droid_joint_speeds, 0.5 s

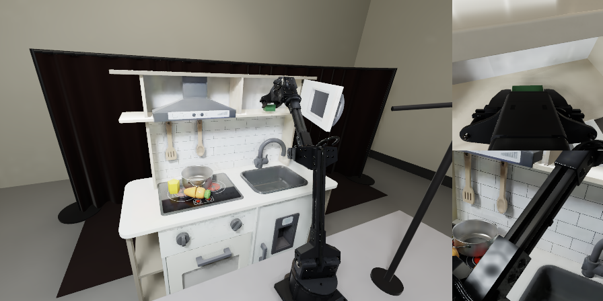R joints -18 20 -60 0 73 0, 429 -142 288, 80 -25 -55, -30 -95 -1, 39. Camera -197 337 396, 84 -40 -37, -42 -91 3

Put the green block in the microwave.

[0.01, 0.11, -0.13, -0.05, 0.01, 0.03, 0.41]
